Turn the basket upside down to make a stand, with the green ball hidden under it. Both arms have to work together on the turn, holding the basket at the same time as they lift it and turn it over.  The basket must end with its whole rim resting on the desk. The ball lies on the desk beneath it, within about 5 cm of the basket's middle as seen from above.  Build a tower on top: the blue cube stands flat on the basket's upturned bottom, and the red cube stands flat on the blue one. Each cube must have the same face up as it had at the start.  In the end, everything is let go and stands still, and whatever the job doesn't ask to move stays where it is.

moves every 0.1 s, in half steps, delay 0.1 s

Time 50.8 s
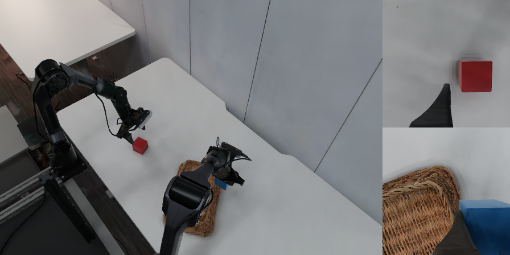C550 R533751393518596521584496446050 L448758447524596488455500411078

R412472490504468500490
R420474492506472500490
R432478495506476500490
R444480500506480500490
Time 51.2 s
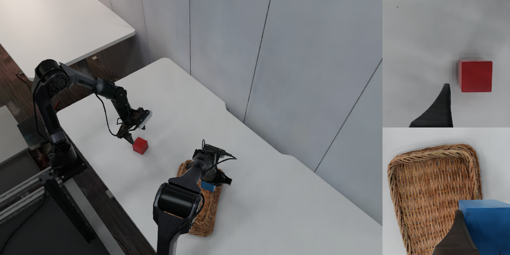C550 R520749390514596523592496461050 L448758447524596488455500411078

R462482504506486500490
R468482505506490500490
R472482503506490500490
R472484503506490500490
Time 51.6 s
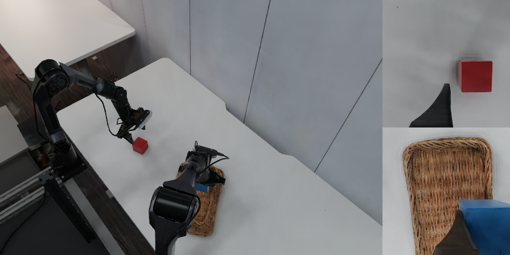C550 R515748389512596524594496467050 L448758447524596488455500411078

R474484503506492500490
R474484505508492502490
R474484505508492502490
R474484505506492500490
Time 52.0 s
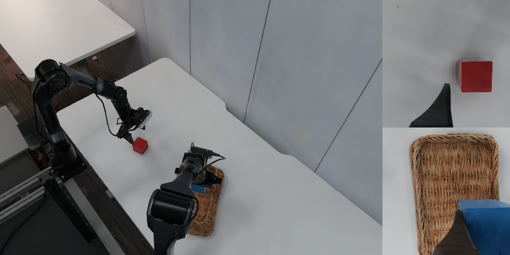C550 R512748388511596525596497471050 L448758447524596488455500411078

R478484507506494500490
R486486507506496500490
R492486506
R492486508
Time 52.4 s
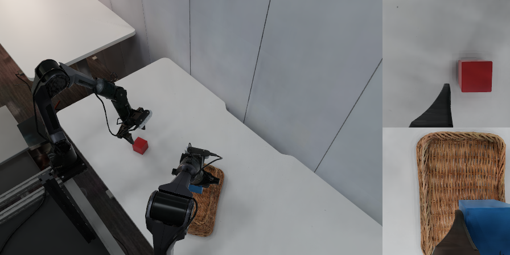C550 R510748388510596525596497473050 L448758447524596488455500411078

R494486508
R494486508
R496488508
R496492506
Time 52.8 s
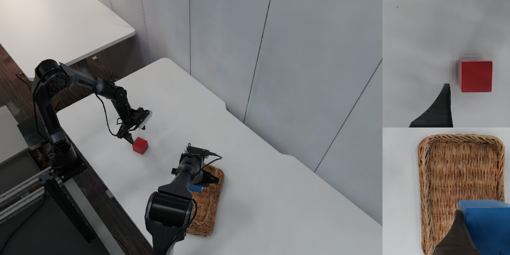C550 R510747388510596527596497474050 L448758447524596488455500411078

R496496504
hold
hold
hold
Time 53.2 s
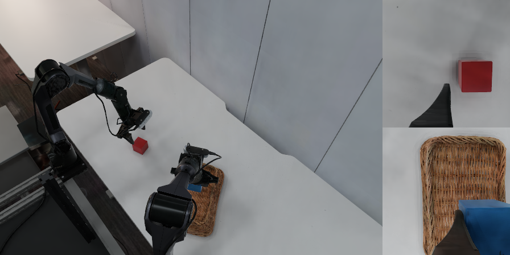C550 R509746388510596527597497474050 L448758447524596488455500411078

hold
R500512504 L500518498500502500500
R498524508 L500536494500504500500
R498536508 L502556494
R498546502 L506566496
R498546496 L510562496
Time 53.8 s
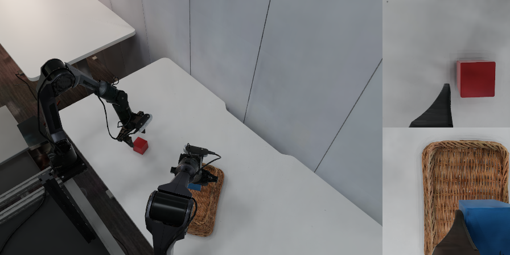C550 R509749391510595530597498474050 L447766447523597487454499411078

R500542494 L512556497
R500534494 L512542499
R502528494 L508530498
R502520494496500500528 L506516498502502498488
